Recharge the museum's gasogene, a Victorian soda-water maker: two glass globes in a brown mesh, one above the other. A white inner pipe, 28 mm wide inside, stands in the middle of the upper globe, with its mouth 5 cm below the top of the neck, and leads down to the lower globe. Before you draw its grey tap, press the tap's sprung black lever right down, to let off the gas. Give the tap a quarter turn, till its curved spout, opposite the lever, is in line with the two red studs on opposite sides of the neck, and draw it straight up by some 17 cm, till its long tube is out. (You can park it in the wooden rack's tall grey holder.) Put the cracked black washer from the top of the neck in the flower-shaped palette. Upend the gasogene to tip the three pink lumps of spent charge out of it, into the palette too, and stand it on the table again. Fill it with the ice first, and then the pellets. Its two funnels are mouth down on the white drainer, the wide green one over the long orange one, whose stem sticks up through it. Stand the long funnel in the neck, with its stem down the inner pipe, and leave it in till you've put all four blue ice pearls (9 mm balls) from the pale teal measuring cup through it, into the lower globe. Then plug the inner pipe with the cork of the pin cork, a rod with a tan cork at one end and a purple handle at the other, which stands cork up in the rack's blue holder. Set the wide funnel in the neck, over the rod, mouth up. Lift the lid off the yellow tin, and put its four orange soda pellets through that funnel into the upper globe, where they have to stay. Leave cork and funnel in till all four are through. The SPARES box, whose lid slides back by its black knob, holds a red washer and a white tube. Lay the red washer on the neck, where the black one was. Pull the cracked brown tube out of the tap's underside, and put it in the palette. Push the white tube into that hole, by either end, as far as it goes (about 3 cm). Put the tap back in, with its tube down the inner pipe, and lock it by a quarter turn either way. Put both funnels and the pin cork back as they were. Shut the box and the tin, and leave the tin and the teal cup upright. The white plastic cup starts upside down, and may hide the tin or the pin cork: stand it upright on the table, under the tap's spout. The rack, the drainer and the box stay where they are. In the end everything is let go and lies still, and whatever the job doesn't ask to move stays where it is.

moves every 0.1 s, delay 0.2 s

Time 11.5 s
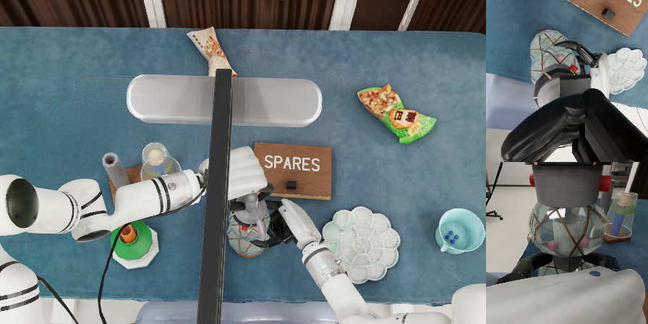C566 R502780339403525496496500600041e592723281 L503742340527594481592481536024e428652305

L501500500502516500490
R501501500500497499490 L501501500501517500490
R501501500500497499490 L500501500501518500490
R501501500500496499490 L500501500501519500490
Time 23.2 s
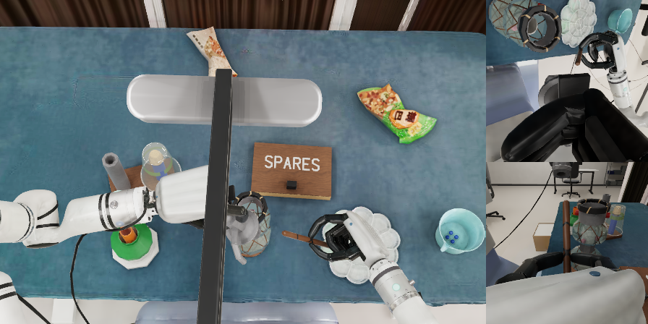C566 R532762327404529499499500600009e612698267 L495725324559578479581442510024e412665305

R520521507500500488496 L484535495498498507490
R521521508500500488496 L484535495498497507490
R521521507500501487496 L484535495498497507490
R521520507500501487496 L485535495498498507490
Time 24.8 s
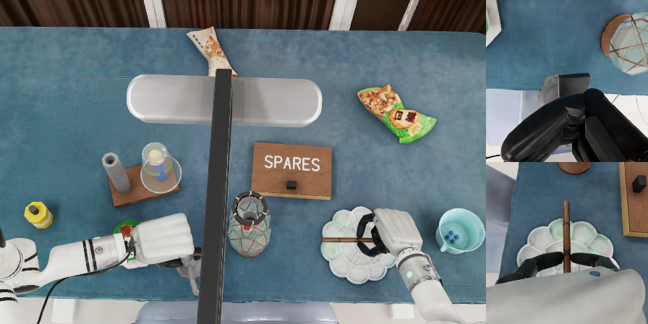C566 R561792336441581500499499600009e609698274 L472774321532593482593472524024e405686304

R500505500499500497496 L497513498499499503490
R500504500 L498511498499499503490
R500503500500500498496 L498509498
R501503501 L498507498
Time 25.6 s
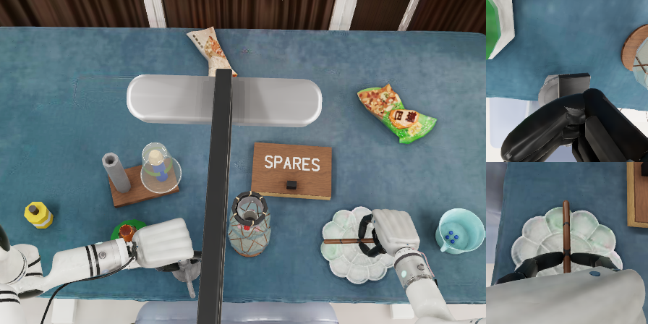C566 R563796337449586500499499600009e608700276 L470782321527595482594479527024e406689304

L500502498
L500502498
L500502498
L500502498
L500501498
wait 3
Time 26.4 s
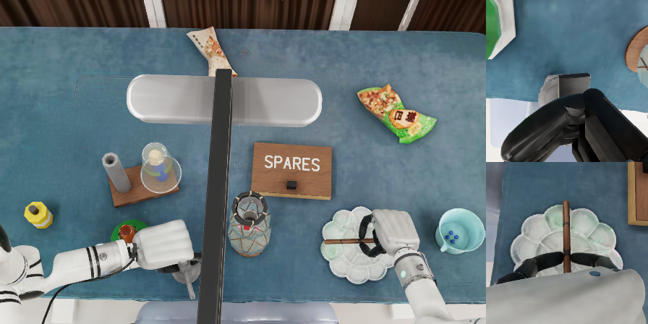C566 R563796337449586500499499600009e608701276 L470783321526595482594479528024e406690304

hold
R499502500 L499504500501500501490
R499504500 L499507500
R501505500 L500508500
R502504500500501500496 L500506501500499500490
R501502500 L500503501
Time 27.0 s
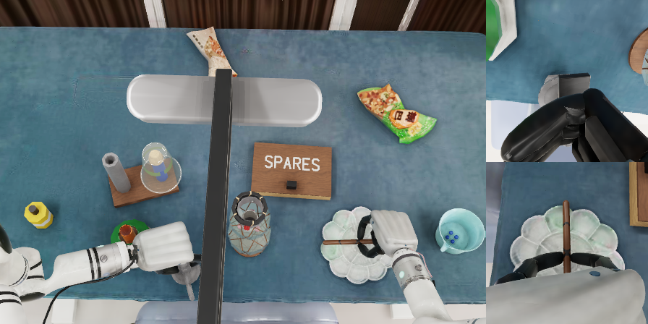C566 R562797337449586500499500600009e607702276 L469785320525595483594480527024e406691303

R501503501
R502505501
R502506501
R501503500
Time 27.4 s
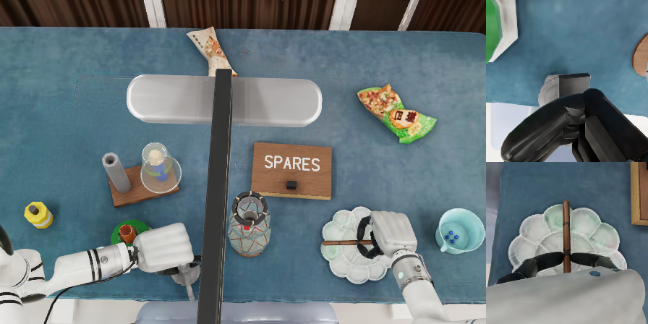C566 R562799337449586500500500600009e607703276 L469786320525595482594480528024e406693303

hold
hold
hold
R501500500500500500518 L500500500500500500525
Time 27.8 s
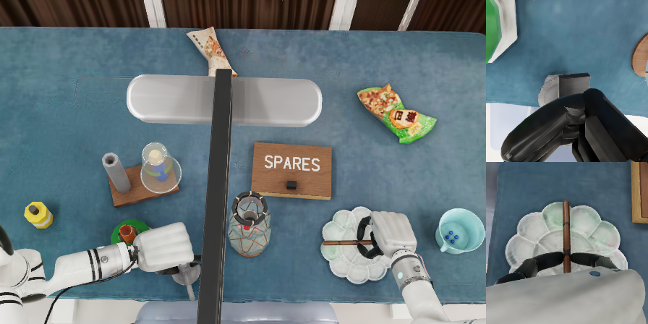C566 R562800337449586500500500600009e607704276 L469786321525595483594480528024e406693303

R501500500501500500518 L500500500500500500525
R501500500501500500513 L500500500500500500512
L500500500500500500505
hold
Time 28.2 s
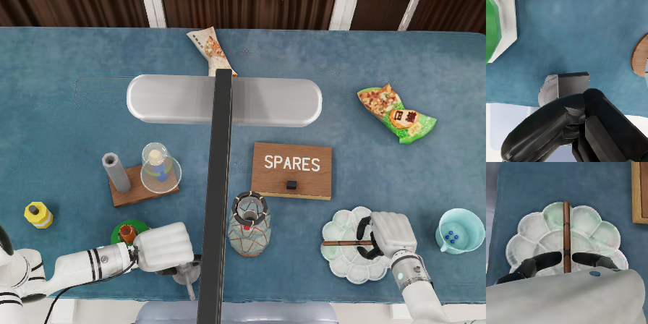C566 R562800337449586500500499600015e607704276 L469786321525595483594480528036e406693303

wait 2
R508485501500499500500 L495482503
R515470502499498501500 L490465506
R496463503500495502508 L477459515496495500506
R470464502500492503508 L467463518491490500506
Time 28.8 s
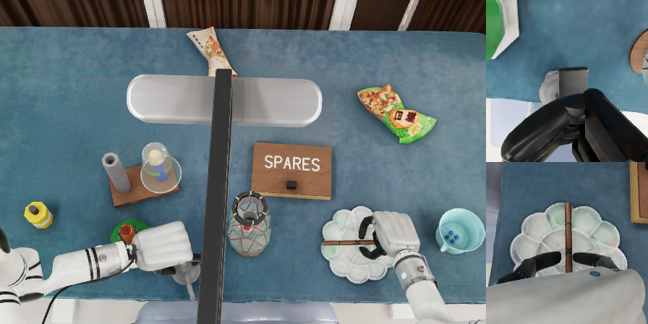C566 R564796337448585500499500600016e608701276 L468782321526595482594480529037e405689303

R462471502500492504517 L463474520492491502509
R470477505500495502516 L466483519494493502508
R471481504500496502509 L468488518495493501506
R481487504 L480493511497496501500
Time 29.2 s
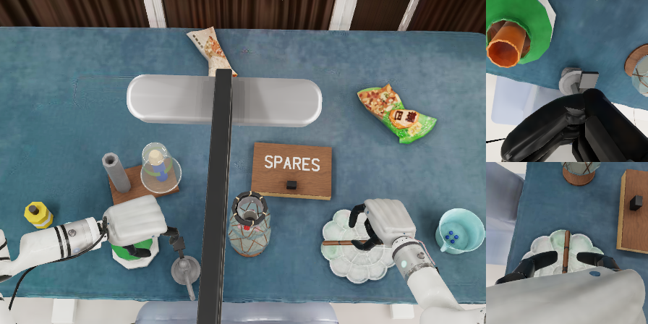C566 R555783338446584495490500600029e609690278 L456769328529592473590484542042e402675302

R483487504500498501515 L479499512496496502509
R477483505500498501515 L474502516493494502509
R469478507500497503508 L468503521494492502506
R482486505 L481503511497496501500
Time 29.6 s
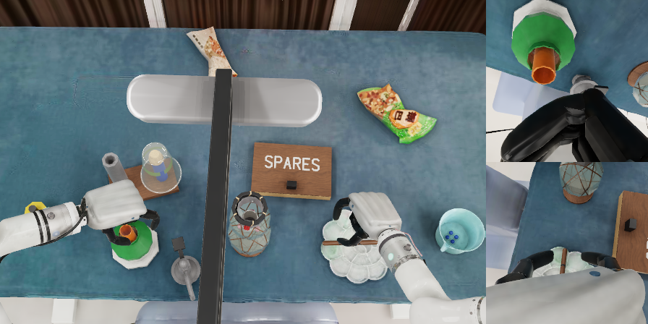C566 R546778339444583492486500599041e607687282 L447767334530590468586489550048e401673301

R482485505500498501515 L488511507496495502500
R476481504500497501515 L489518507492492502500
R470475506501496502509 L485522509492491504500
R473475506500497502516 L491514504496495502500
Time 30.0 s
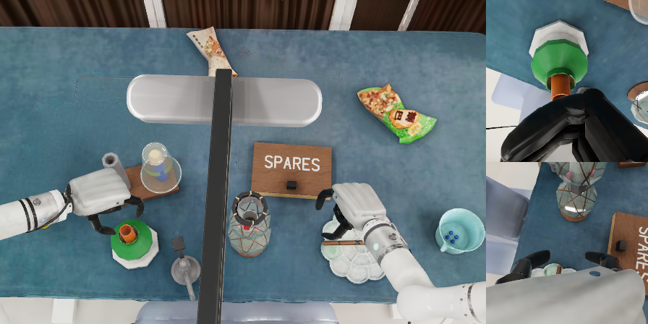C566 R537772341443581490483500599052e603683287 L439769339532588464581495559049e400675301

R473474505500497502515 L497505500
R474475503500497502509
R474475501500497502512
R474474500499497502511
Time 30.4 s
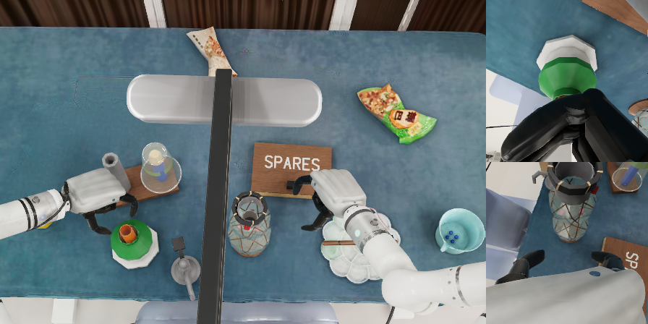C566 R526762343441580487479500598067e598676292 L436774341532587462577500564049e401678301

R476475499500497502507
R485484499
R487489498500498501500
R486490497
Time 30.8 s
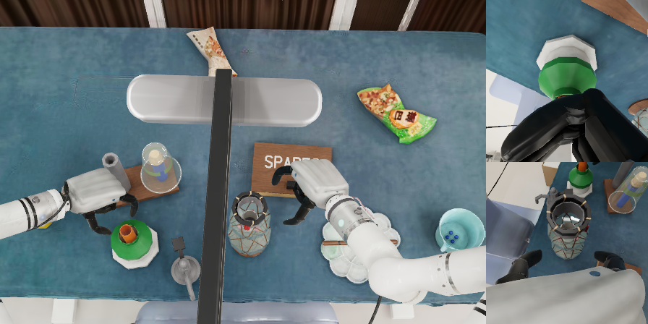C566 R517753343440578485475500597075e594669295 L436774341532587462577500564049e401678301

R485489496500498501500
R488492497
R491493498500499501500
R492494498
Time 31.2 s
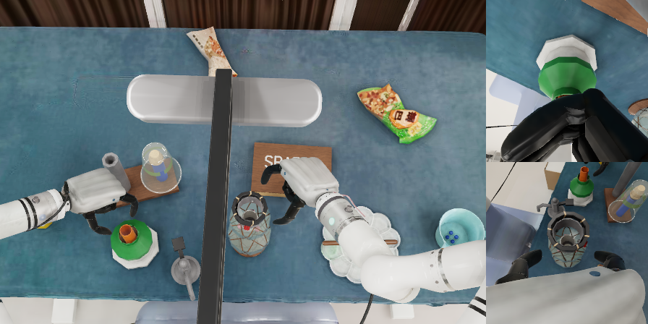C566 R512750342439578483473500596075e591667296 L436774341532587462577500564049e401678301

R493495498499499501500
R494495498
R494495499500499501500
R494495499
